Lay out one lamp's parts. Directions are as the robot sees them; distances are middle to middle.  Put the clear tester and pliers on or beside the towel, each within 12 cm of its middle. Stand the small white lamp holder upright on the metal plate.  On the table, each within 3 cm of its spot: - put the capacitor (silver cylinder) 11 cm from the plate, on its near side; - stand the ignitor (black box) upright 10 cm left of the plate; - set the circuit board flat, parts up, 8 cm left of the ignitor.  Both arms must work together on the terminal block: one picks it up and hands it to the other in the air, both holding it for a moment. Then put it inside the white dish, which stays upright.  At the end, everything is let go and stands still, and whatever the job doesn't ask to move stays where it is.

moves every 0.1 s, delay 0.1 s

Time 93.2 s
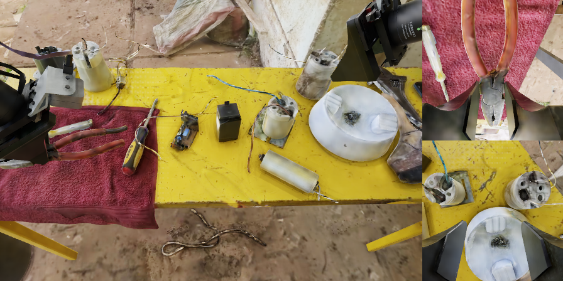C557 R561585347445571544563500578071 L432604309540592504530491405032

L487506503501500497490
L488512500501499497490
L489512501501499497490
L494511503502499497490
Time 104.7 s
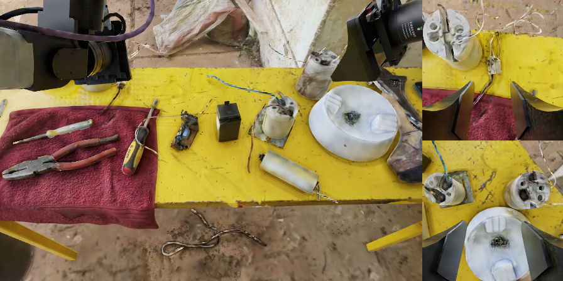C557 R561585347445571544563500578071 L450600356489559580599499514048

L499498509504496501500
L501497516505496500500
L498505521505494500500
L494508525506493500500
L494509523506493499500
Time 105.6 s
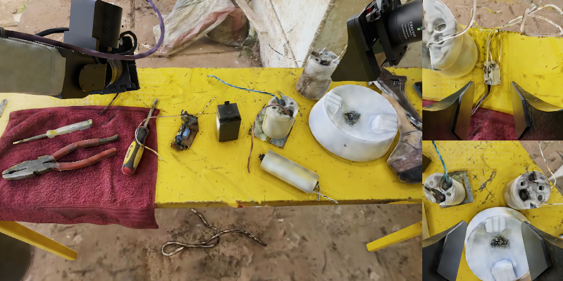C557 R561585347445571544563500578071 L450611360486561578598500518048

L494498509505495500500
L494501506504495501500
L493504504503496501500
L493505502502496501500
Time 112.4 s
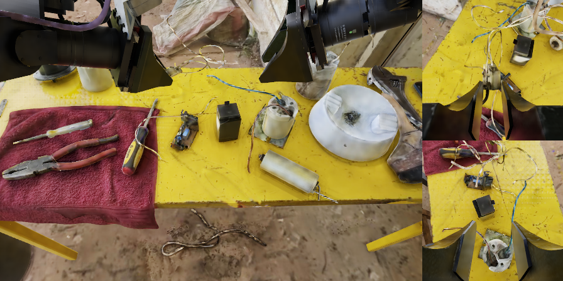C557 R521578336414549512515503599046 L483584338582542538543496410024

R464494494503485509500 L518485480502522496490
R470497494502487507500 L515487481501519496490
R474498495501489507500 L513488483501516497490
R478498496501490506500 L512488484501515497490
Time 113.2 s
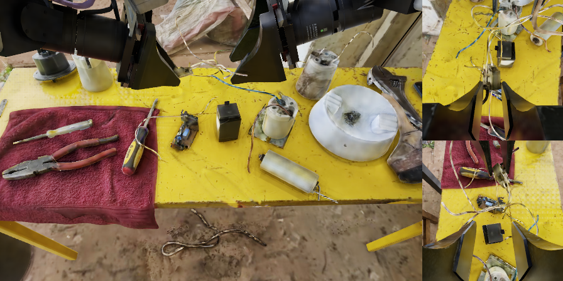C557 R508575332409542498498500600046 L488581335589540520523500403024

R485501498500494504500 L509489488500510497490
R485502496500494504500 L509488488500510497490
R485502495500494504500 L509489489500510497490
R487503497499494503500 L507490488499508497490
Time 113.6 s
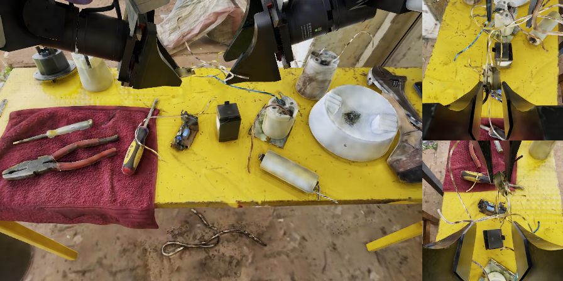C557 R506575332408540496495500600046 L488581334590540517519501402024

R490503498499495502500 L507492489499507497490
R492504499499496502500 L506491489499507496490
R493504497498496502500 L506491490499507496490
R493505497498497502500 L506491490499506496490
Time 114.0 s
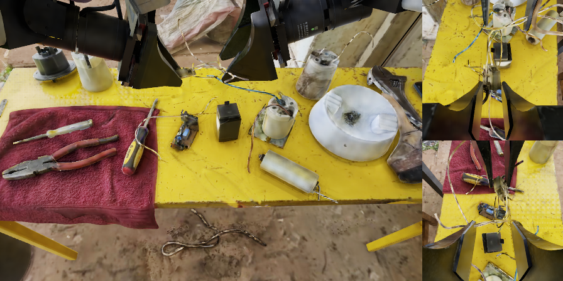C557 R505574332408539495494499600046 L489580334590540516517501401024

R493505497498497502500 L506491490499506497490
R493505497498497502500 L506491490499506497490
R493505497498497502500 L506491490499506497490
R493505497498497502500 L506491491499506497490
R494505497498497501500 L506491491498506497490
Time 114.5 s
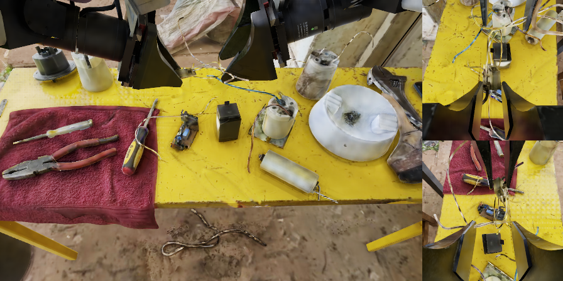C557 R505574332408539494493498600046 L489581334590540516517501401024

R495506498498497501500 L506491491499506497490
R495506498498498501500 L506491491499506496490
R495506498498498501500 L506491490499506496490
R496505498498498501500 L506491490499505496490
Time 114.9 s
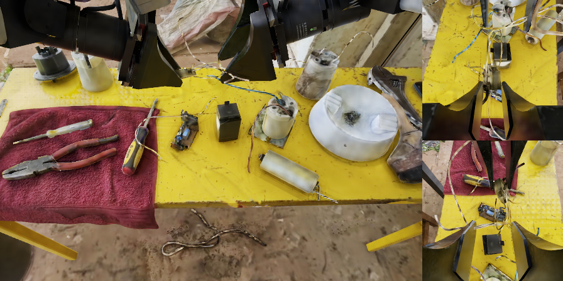C557 R504574332408538494493499600046 L489581334590540515516501401024

R496505498498498501500 L506491490499505496490
R496505498498498501500 L506491491499505497490
R496505498498498501500 L506491491499506497490
R496505498498498500500 L506491491499505496490
R496505498498498500500 L506491491499505496490
R496505498 L506491491499505496490
R497503498 L506491491499505496490
R497503498 L506491491499506496490
R497503498 L506491491499505497490
R497502498 L506491491499505496490
R497503498 L506491491499505496490
R497503499 L506491491499505496490
R497503499 L506491491499505497490
R497503499 L506491491499505497490
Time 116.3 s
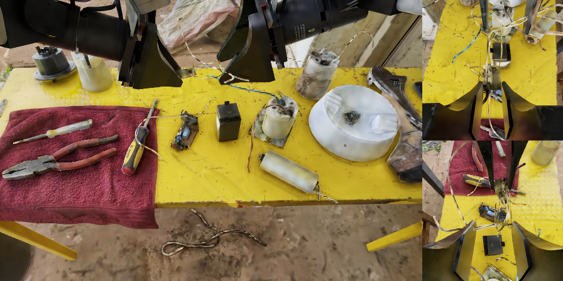C557 R504575331408538493492499600046 L489580334590540515516501401024

R497503499 L505492492499505497490
R497503498 L504492492499504497490
R498502499 L504492493499504497490
L504492493499504497490
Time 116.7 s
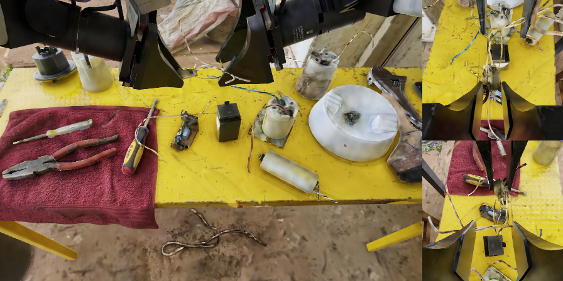C557 R504576331408538492492500600046 L489580333591539514515501401024

L504492493499504497490
L503492493499504497490
L503492493499504498490
L503493494499504498490
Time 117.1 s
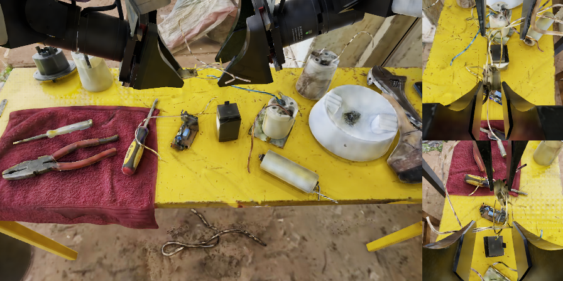C557 R503576331408538492491500600046 L489580333591539514515500401024

L503493494499504498490
L503492494499504498490
L503492494499504498490
L503493494499504498490
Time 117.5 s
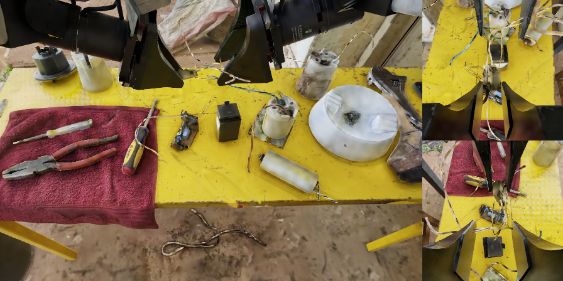C557 R503575331408538492491500600046 L489580333591539514515500401024

L503493494499503498490
L503493494499503498490
L503493494499503498490
L503493494499503498490
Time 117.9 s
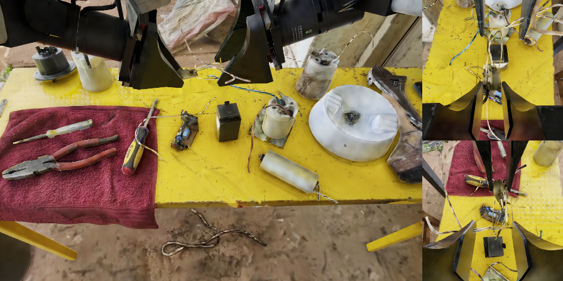C557 R503575331408538492491500600046 L489580333591539514515500401024

L503493494499503498490
L503493494499503498490
L503493495500503498490
L503494496500503498490
L502495497
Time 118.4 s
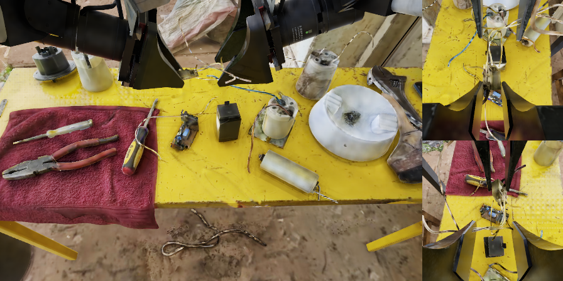C557 R503575331408538491491500600046 L490579332592538512514499401024

L501496498
L501497499
L501497499
L501497499
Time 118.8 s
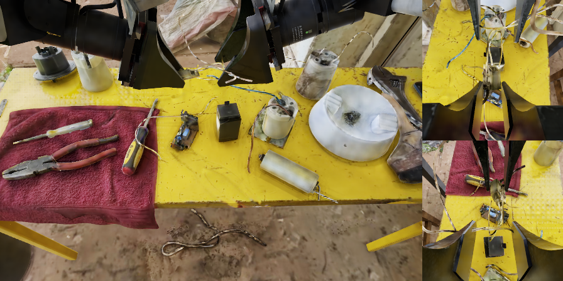C557 R503575331408538491491500600046 L490579332592538511513499401024

L500498499
L501498499
L501498499
L500498499
L500498499
L500498499
L500498499
L500498500
L500498500
L500498500
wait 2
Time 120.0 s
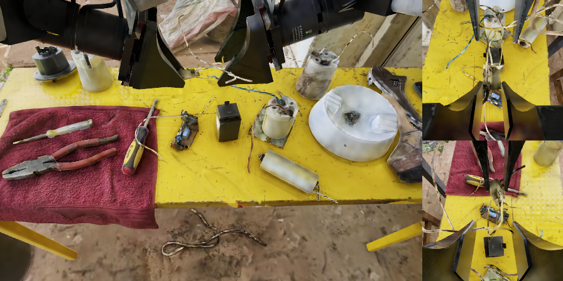C557 R503575331408538491491500600046 L490579332592537511512499401024

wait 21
R497500503501501500500
R493501507503502500500
R488503507503502500500
R484505507
R482507506
R483507507
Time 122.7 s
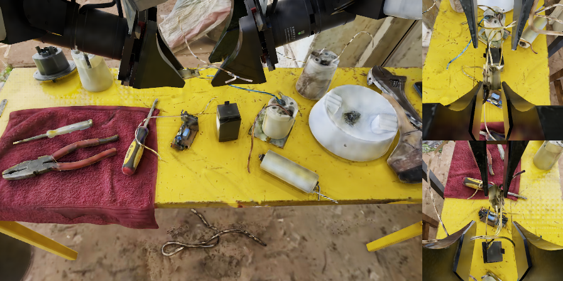C557 R500576331408538491490499599046 L490578331592537510512499401024

R484507507
R485506508501503500500
R487505507501503500500
R489504508501503500500
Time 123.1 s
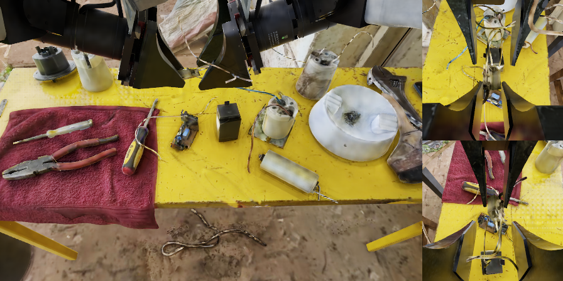C557 R496578331408538490489499599046 L490578331592537510512499401024

R491502507502503500500
R494500507502503500460
R495499507502503500460
R497500507502503500472
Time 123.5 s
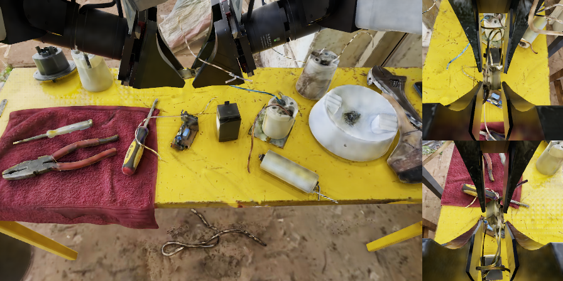C557 R494579331408537490490500599028 L490578331592537510512499401024

R497500507502502500481
R497500506502502500481
R497500506502502500481
R497500503501501500490
R497501500500500499490
R497501499
R497501499
R497501499
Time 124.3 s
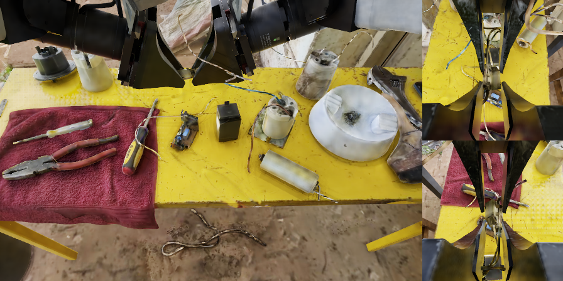C557 R494579331408538491490500599020 L490578331592537510512499401024

R497501499
R498501499
R498501499
R498501499
R498501499
R498501499
R498501499
R498501499
R498501499
hold
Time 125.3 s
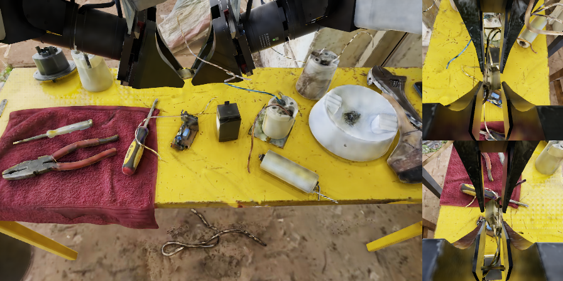C557 R493579331408538491490500600020 L490579331592538511512499401024

hold
hold
L502499500
L502499500
hold
hold
L502499500
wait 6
L501499500501500500523
L501499500501500500523
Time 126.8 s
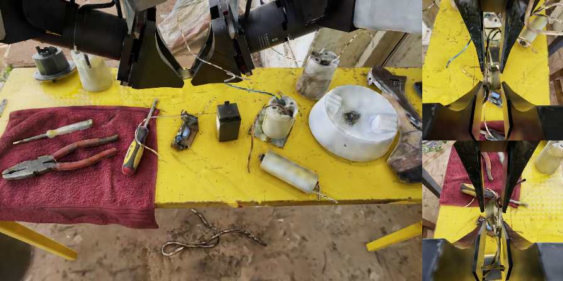C557 R493579331408539491490499600020 L490579332592538511512499401024

L495489498503502498520
R505498505 L486481496503502497500
R520496508501504501490 L470478495503501498500
R530496507501506501490 L457478492
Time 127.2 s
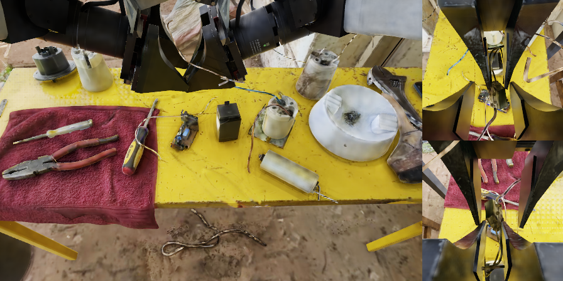C557 R491580329409539488488501599019 L491576331593535508508503400046

R529496505501506501490 L458486492
R536494502502507501490 L459499487493494504500
R540488500505507501490 L461510482488490508500
R537486500506507501490 L464513482487488508500
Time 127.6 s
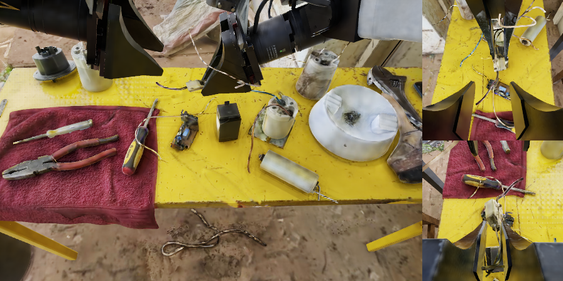C557 R499584330409540492494507600019 L482569331593534512510508401046

R541487502506508501490 L462514484487485510500
R543492501505507500490 L462517486487484511500
R549496500505508499490 L461518487486482512500
R538495499505506499490 L466519488486484510500
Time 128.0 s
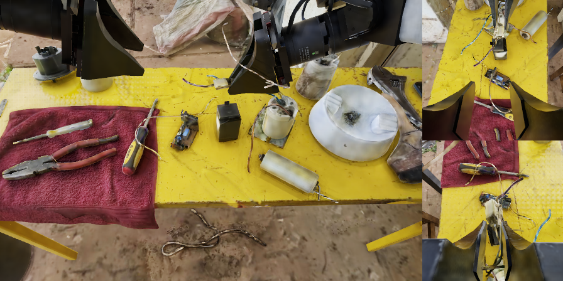C557 R511583332409541501504506600018 L475567329591538519518507402046

R538496495504506499490 L464519487486483511500
R540497494503506498490 L462519487485482511500
R548499493502507498490 L457519486485480512500
R540498495503506498490 L463518487486483510500
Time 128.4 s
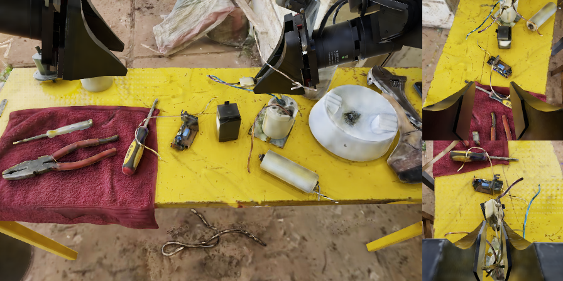C557 R522584333410542509512505599018 L469566328586544527528506404046

R538499492502506498490 L463519486486483510500
R539499490502505498490 L462520486485482510500
R546500490502507497490 L457519485485480511500
R538499492502506498490 L463518485486483509500
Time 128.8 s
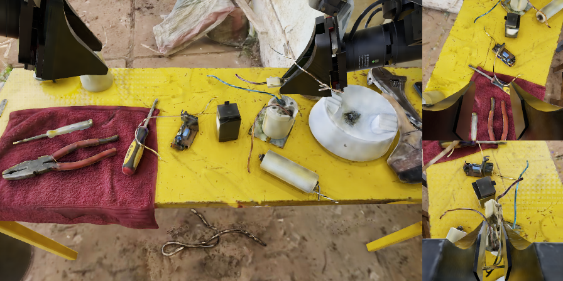C557 R534585334412544517521504598018 L462566327579550536538505408046

R536500490501505498490 L466518485487484509500
R537501489501505498490 L468519486487484508500
R544502489501507498490 L466519487487483509500
R536500489501505498490 L470518487488486507500
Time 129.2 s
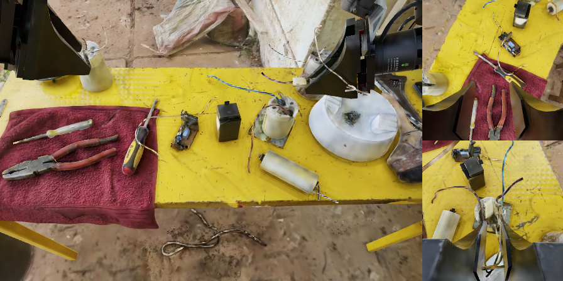C557 R546587335414545524529504596018 L456565326573554542547505412046

R534499490501505498490 L473518487488487506500
R534499491501504498490 L476518488488489506500
R541500494501506498490 L476517489489489506500
R536499496501505498490 L478516489489490505500
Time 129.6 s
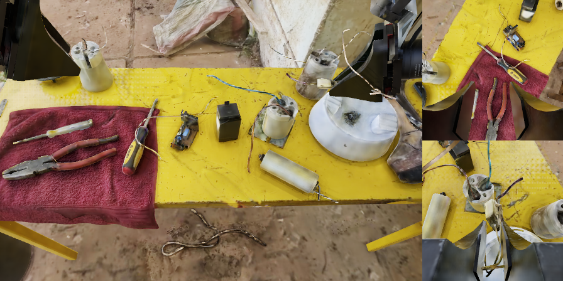C557 R557588336417547531537503593018 L453566326568558544552504415046

R535499496501505498490 L480514490490490504500
R536500496500505498490 L481513490491491504500
R543504495499507498490 L482512490492492504500
R535504494499506499490 L483512490492492503500
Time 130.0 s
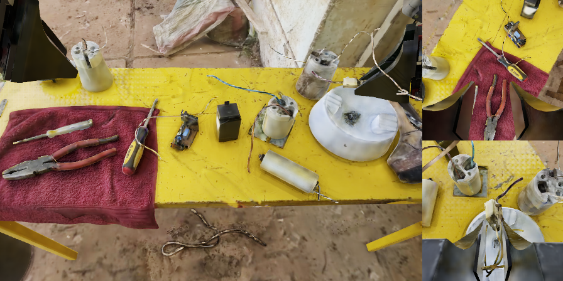C557 R569588337421548538544500590018 L451566326567559545554503416046

R526515492499504498490 L483512490492493503500
R518522492499502497490 L483512490492493503500
R517529491498502497490 L484512490492493503500
R517532491497502497490 L484512490492493503500
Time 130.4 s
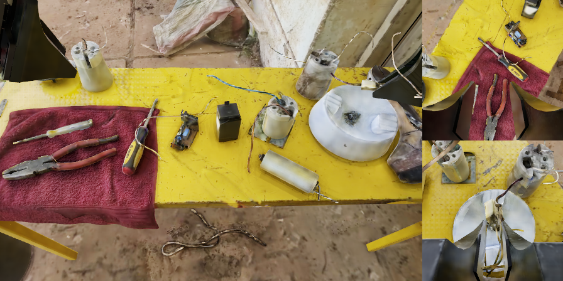C557 R577591337424549543549500587018 L451566326567559545554504416046

R514529493499501497490 L485512490492493503500
R509525495501500497490 L485512490492493503500
R506523494501500497490 L484513490492493503500
R505520495 L484512490492493503500
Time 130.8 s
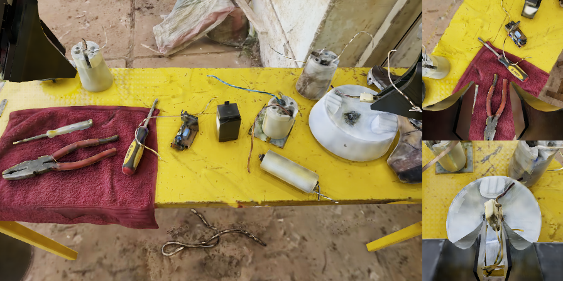C557 R580598336425550542550502587018 L451566326567559545554504416046

R505516495 L485512490492493503500
R504515496 L485512490492493503500
R503516495500499498490 L485512490492493503500
R502516494 L484512490492493503500
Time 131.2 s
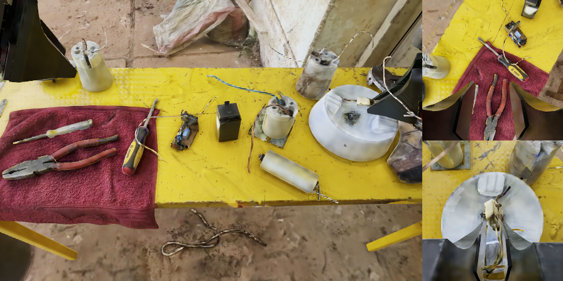C557 R580601337425550543550500587018 L451566326567559545554503416046

R500514494 L484512490492493503500
R499511494500499500490 L487512491493494503500
R500509494 L489511491493495503500
R500508493 L490511491493495503500
